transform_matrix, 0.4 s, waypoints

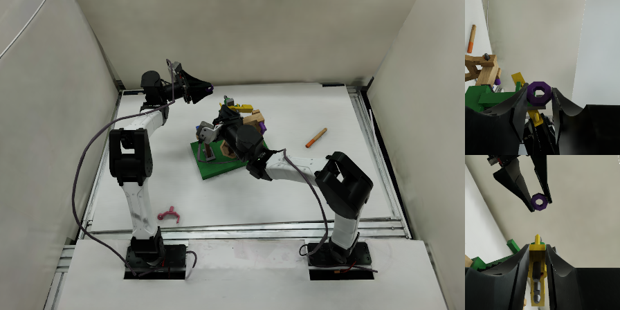R 405 71 286, 83 56 8, 17 -39 91, 18. L 509 124 288, 38 -92 2, 1 3 100, 28. Camera -191 23 964, 53 2 -85, -1 -100 -3
right matrix: -0.538 0.169 0.826 0.405 0.735 -0.387 0.557 0.071 0.413 0.907 0.084 0.286; gripper: 0.018
left matrix: 0.923 0.013 0.385 0.509 0.384 0.028 -0.923 0.124 -0.023 1.000 0.021 0.288; gripper: 0.028

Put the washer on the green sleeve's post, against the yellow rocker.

right matrix: -0.538 0.169 0.826 0.405 0.735 -0.387 0.557 0.071 0.414 0.907 0.084 0.286; gripper: 0.000
left matrix: 0.929 -0.001 0.369 0.513 0.369 0.037 -0.929 0.090 -0.013 0.999 0.035 0.277; gripper: 0.000
